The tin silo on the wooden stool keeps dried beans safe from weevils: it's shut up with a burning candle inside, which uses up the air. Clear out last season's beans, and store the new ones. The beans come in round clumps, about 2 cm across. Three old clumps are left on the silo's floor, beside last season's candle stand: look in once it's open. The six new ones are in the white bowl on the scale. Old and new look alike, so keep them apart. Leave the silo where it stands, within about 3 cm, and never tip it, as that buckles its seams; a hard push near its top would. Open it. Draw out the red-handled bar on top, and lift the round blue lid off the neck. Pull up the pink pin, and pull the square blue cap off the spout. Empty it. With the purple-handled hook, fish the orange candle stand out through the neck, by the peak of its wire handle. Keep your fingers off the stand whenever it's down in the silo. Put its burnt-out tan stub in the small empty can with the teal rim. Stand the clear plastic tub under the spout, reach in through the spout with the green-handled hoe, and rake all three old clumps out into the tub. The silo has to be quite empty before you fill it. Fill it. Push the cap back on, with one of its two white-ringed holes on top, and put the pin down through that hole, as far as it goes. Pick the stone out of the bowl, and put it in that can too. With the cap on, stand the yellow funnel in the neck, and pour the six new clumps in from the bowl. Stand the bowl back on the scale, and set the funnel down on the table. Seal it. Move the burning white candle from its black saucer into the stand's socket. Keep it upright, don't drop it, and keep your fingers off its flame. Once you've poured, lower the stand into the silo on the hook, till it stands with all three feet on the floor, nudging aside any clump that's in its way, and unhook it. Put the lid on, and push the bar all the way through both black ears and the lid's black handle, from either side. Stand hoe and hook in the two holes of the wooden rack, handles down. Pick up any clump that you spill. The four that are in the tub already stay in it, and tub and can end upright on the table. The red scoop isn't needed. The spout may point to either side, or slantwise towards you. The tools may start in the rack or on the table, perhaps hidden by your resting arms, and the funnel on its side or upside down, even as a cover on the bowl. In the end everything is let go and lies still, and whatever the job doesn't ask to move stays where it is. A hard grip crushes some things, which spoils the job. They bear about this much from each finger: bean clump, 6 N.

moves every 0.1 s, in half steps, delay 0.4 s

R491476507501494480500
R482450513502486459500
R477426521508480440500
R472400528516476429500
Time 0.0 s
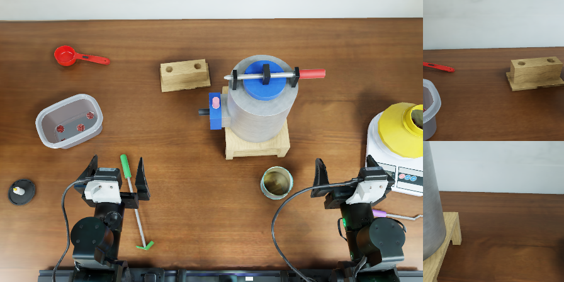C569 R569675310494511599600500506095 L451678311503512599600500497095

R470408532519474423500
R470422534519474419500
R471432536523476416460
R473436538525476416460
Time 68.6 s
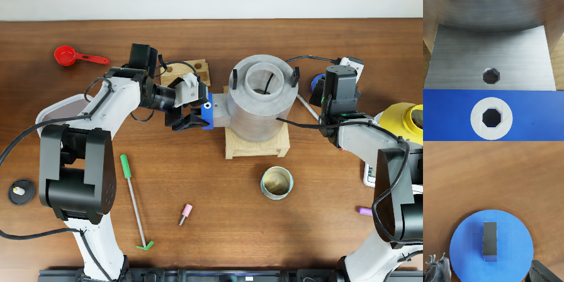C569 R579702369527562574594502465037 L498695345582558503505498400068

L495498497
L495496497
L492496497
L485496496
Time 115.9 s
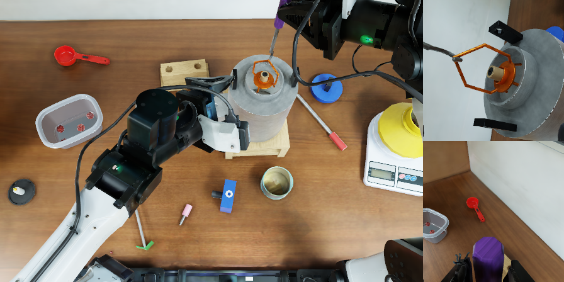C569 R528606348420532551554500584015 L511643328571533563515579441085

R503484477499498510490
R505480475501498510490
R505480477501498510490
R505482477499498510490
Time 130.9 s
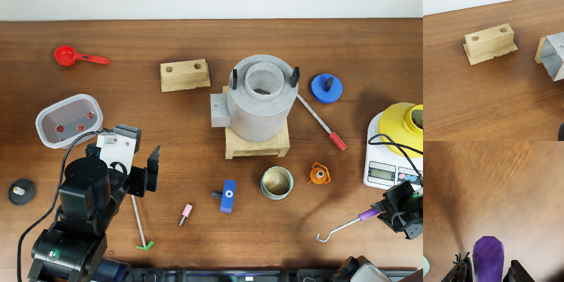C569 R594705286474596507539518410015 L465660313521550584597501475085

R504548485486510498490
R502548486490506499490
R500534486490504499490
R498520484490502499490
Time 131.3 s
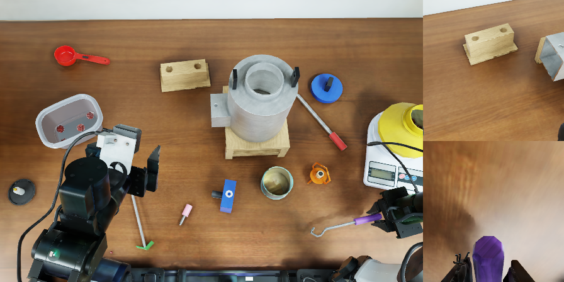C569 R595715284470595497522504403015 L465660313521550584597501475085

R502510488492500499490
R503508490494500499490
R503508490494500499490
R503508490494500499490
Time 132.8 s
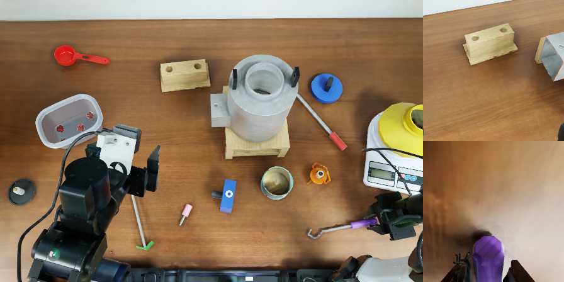C569 R595721282470595493520499402015 L465660313521550584597501475085

R500500500500500500528
R500500500500500500520
hold
hold
hold
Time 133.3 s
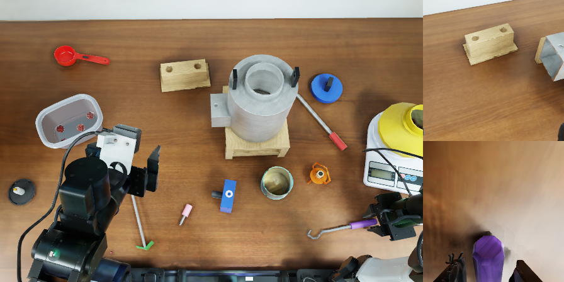C569 R595721282470595493520499402041 L465660313521550584597501475085

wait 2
R508472503502500498500
R517444506503500495500
R506426525513496490500
R499418551526490480500
R453428557530482472500
R415440558531476465500
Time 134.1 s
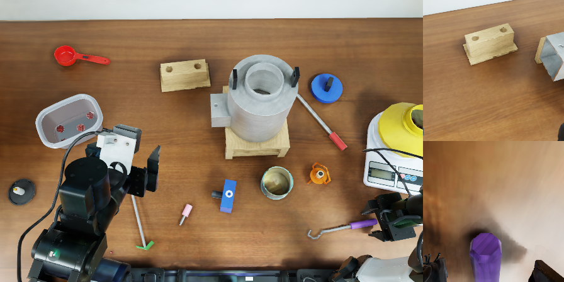C569 R595720281468594491520498402041 L465660313521550584597501475085

R392452548532476457500
R387464532530482451500
R405474525529488445485
R425480525532496439485
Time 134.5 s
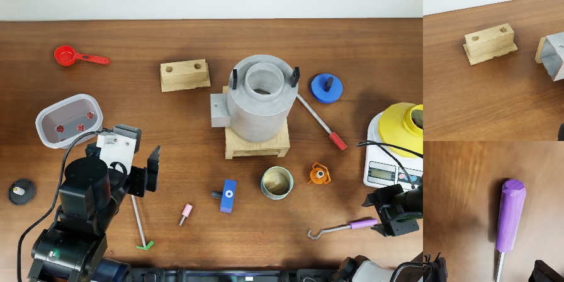C569 R588708287481598501532507406041 L465660313521550584597501475085

R447490526535500434492
R464494531541502430500
R481502537545502429500
R488504544551496430500
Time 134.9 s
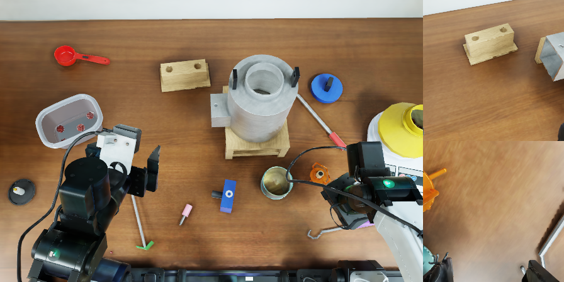C569 R567704292505599515556510418027 L465660313521550584597501475085

R497502549552494438500
R502504546549492443500
R509494535537496462500
R509486523525496478500
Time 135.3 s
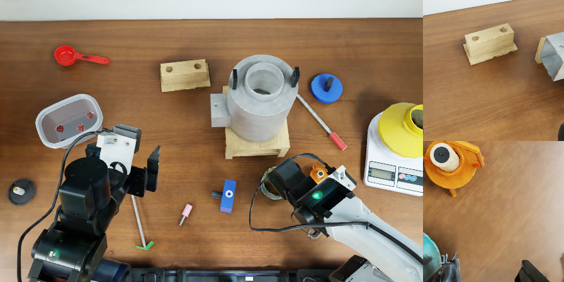C569 R559708295536588531566499425027 L465660313521550584597501475085

R504480516519498491500
R499484510511496494500
R497488506508496497500
R497490506508496497500
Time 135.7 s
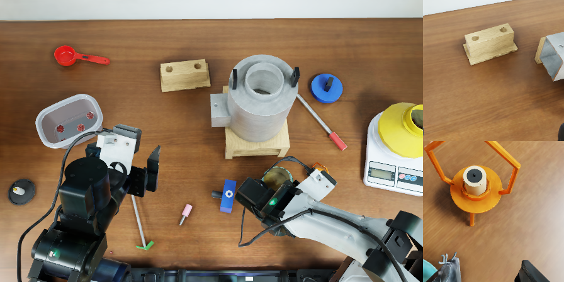C569 R559710300553572545567496426027 L465660313521550584597501475085

R497490505506496497500
R497490505506496497500
R497492505506496497500
R497492505506496497500
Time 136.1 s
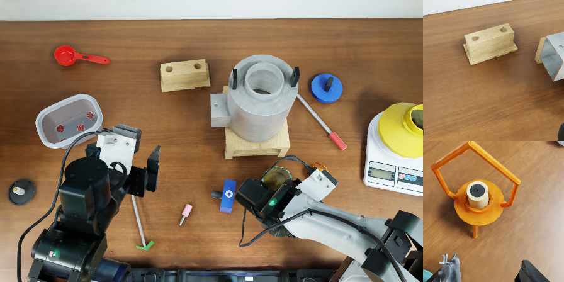C569 R559709300554570547567497426027 L465660313521550584597501475085

R497492505506496497500
R497492505506496497500
R497492505506496497500
R496492503
R498494502
R500496502
hold
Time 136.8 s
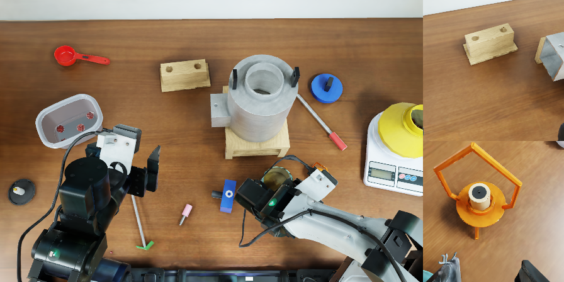C569 R559709301554569548568498427027 L465660313521550584597501475085

hold
R505504507
R510512517500502500500
R515516520
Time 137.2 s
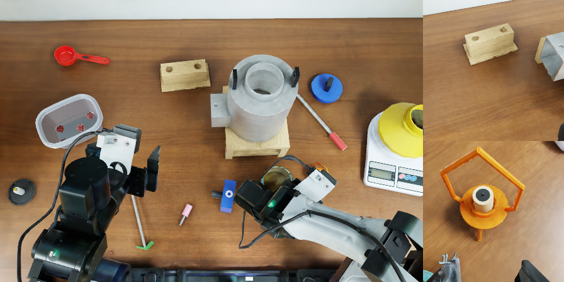C569 R559708301554568549569498427027 L465660313521550584597501475085

R521518519495502495500
R520516511493500493500
R519512509493500493500
R519510509493500495500
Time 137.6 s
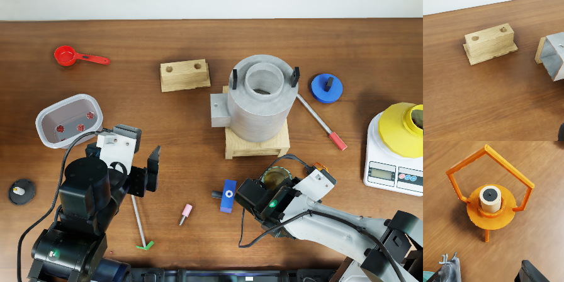C569 R558710303552568551568502427027 L465660313521550584597501475085

R520508511495500495500
R519508509493498495500
R519506509493498495500
R519506507493498495500
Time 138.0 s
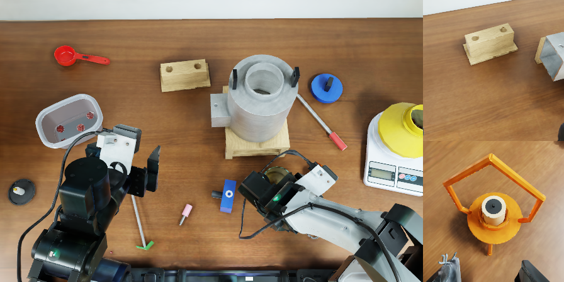C569 R561712306553568550567502426027 L465660313521550584597501475085

R513504504493498495500
R508502501495498495500
R506502501
R506502501
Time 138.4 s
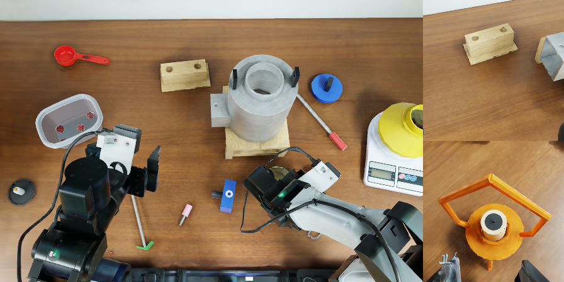C569 R563713307554568549567502425027 L465660313521550584597501475085

R506502501
R506502501
R506502501
R506502499
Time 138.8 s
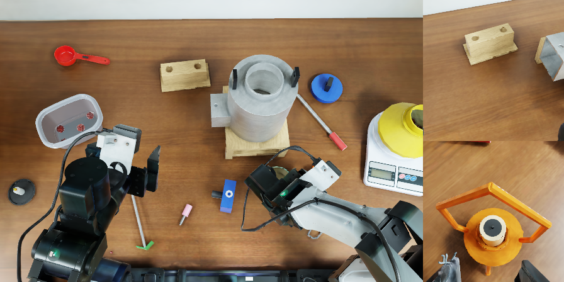C569 R563713308554568549567500426027 L465660313521550584597501475085

R506502501
R506502499
R504502499
R504502499
R504502499
R504502499
R504502501
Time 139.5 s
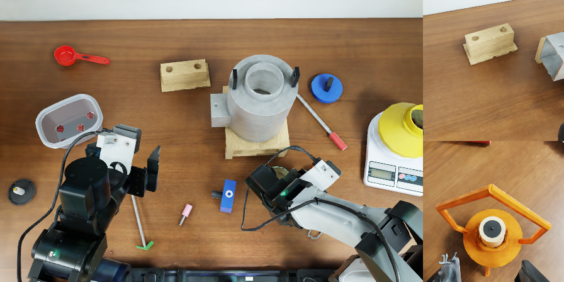C569 R563713307554568549567499426027 L465660313521550584597501475085

R504502501
R504502501
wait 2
R509502505
R516502510
R518502510
R518500510
R513498508
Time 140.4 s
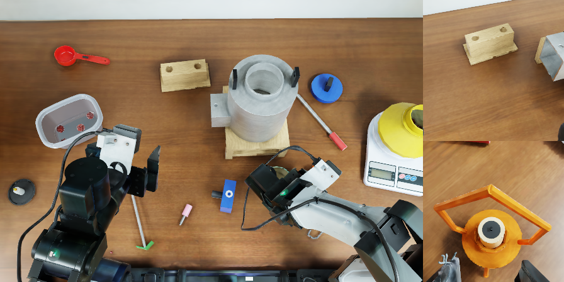C569 R564713308554568549567500426027 L465660313521550584597501475085

R513498508
R511498509
R509496509
R505494505
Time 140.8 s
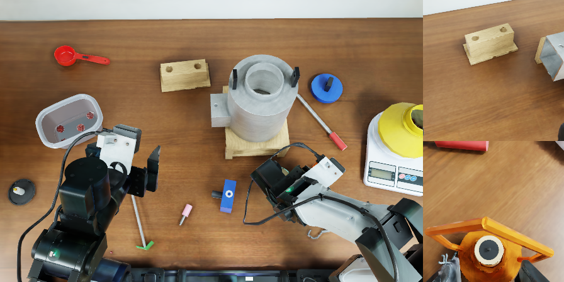C569 R567714310555568548566499425027 L465660313521550584597501475085

R501494504
R499494504
R498494502
R498494502
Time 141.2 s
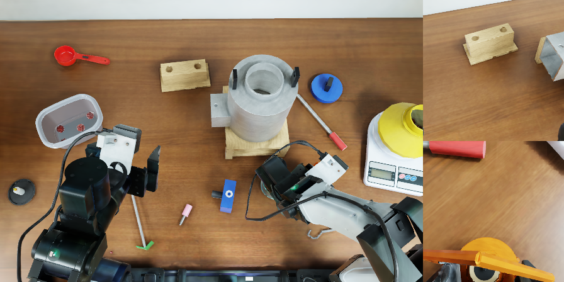C569 R569714311556568548567497426027 L465660313521550584597501475085

R496494503
R496494503
R496494503
R496494503
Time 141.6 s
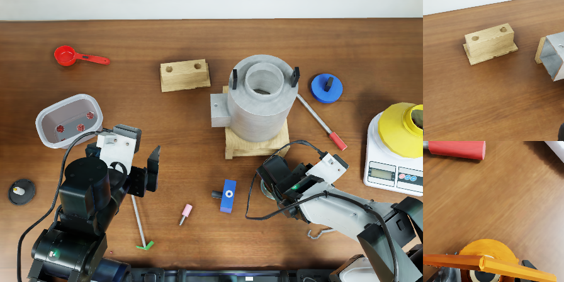C569 R569714311556568548567496426027 L465660313521550584597501475085

R496494503
R496494503
R496494503
R498498502
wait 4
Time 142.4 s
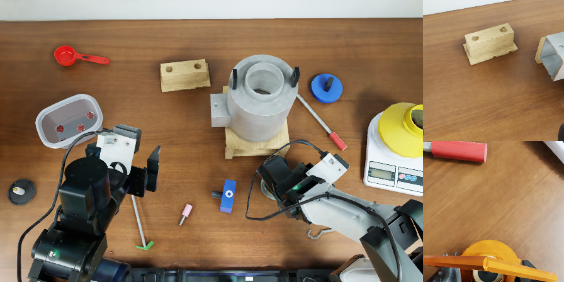C569 R569713311556567549567498426027 L465660313521550584597501475085

R498500498498502502474
R498500498498502502474
R496502499498502502485
R498502500498500502485
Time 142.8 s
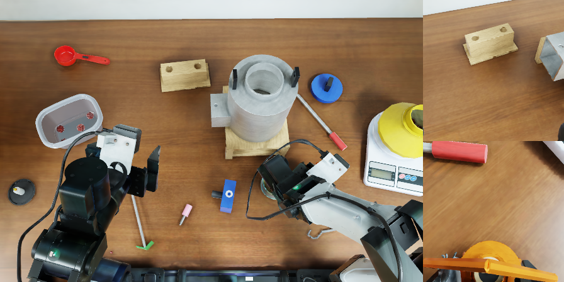C569 R569713311555568548567498426027 L465660313521550584597501475085

R498502500498500502485
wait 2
R498494498
R498486498
R496478501
R495472507
R491474511
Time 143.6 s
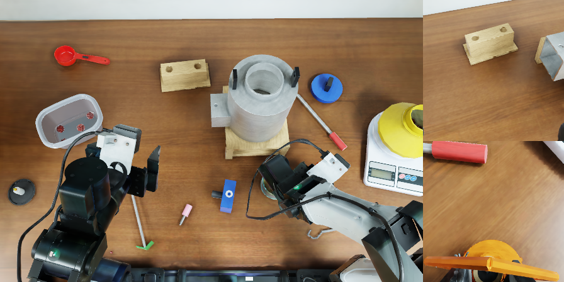C569 R569713311555568548567499426016 L465660313521550584597501475085

R490478516506500503490
R490484518506500503490
R490486516
R492486513
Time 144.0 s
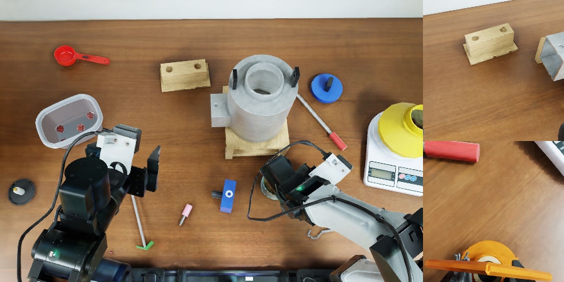C569 R570711309555569547567496426016 L465660313521550584597501475085

R492486513
R492486513
R492486513
R492486513
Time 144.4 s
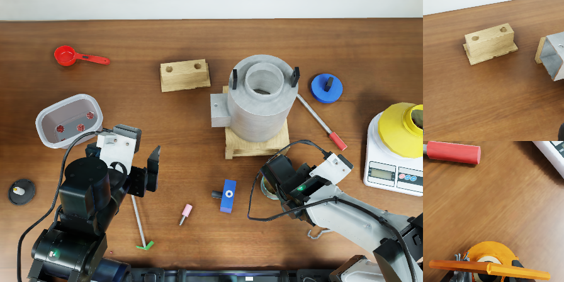C569 R569711310555569547567497426016 L465660313521550584597501475085

R492486513
R492486513
R492488513
R495492509
R499496504
R498496502
hold
R498496502
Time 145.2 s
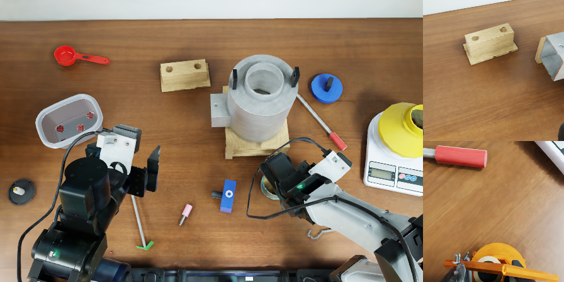C569 R568710311554569548567499426016 L465660313521550584597501475085

R499496504
R499496504
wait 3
R486496488
R472496476
R461494469
R455494470508506503490
R455494470506508503490
R456492472505510505490
R446464489492512517490
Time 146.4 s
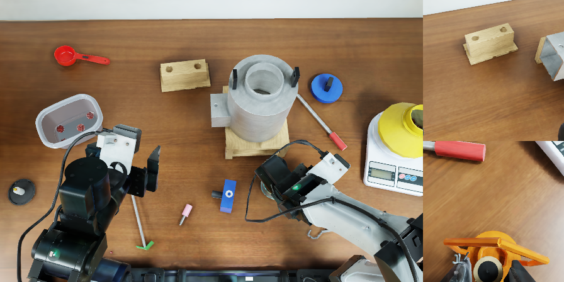C569 R565709308554570547569496427015 L465660313521550584597501475085

R434438505482514527490
R410446523473512540490
R395468529466512549490
R425530515465508541490
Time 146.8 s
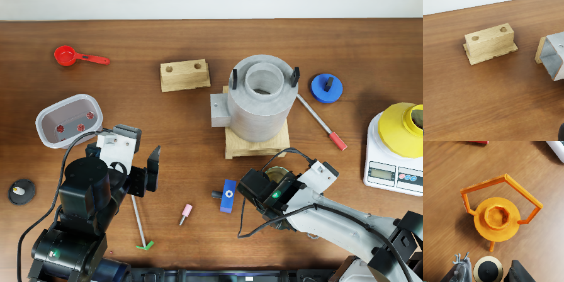C569 R559704303555570545567494426015 L465660313521550584597501475085

R453582498466504533490
R481582482472500518490
R500562472477498505490
R506542473482498499490
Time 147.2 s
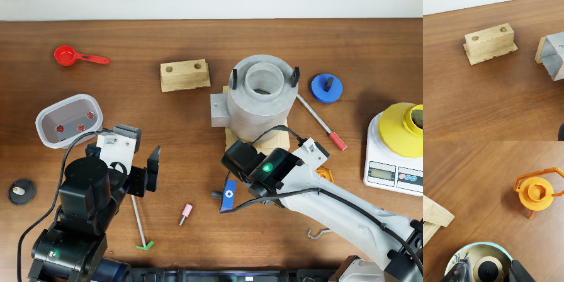C569 R544694310540585535563502423015 L465660313521550584597501475085

R507534481488500498490
R510532482488500498490
R510532484489500495490
R510532484489500495490
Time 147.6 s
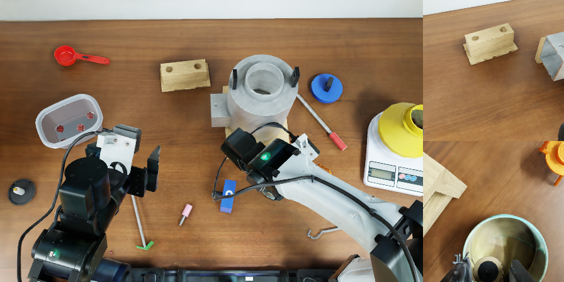C569 R541700310532590529563503422015 L465660313521550584597501475085

R510530484489500495490
R510530484489500495490
R510530484489500495490
R510530484489500495490
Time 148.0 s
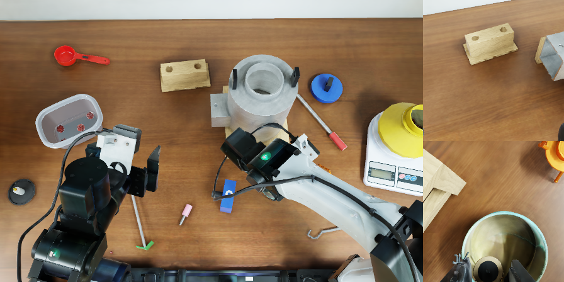C569 R541700309531591528563503422015 L465660313521550584597501475085

R510530484489500495490
R508526487492500497490
R505516491
R503508495
R502504498
R502504498
R502504498
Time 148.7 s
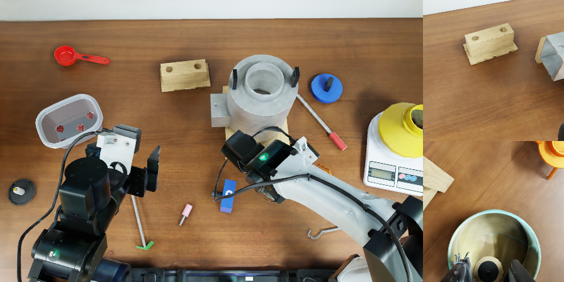C569 R542703308533591525562499422015 L465660313521550584597501475085

R502504498
R502504498
hold
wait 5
R500518500
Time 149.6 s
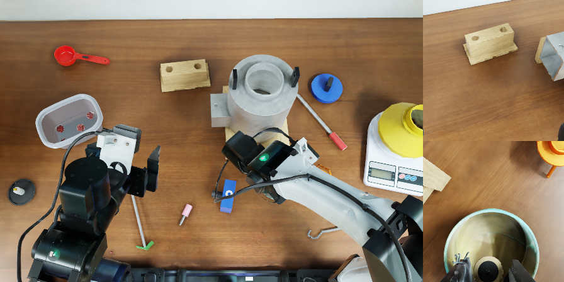C569 R542704307533591525562498422015 L465660313521550584597501475085

R500534498
R501532496
R503530494
R500526498
R500526498
R499518496
